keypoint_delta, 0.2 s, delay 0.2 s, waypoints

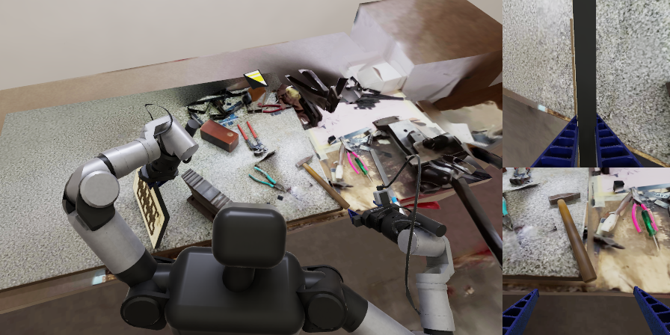R 425 949 494, -26 59 77, 95 0 32, 103. L -315 887 527, -45 89 -1, 81 41 42, 18. Camera 1075, 2 82 57, 100 -2 0

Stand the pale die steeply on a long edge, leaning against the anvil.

L537489503491494488521510500
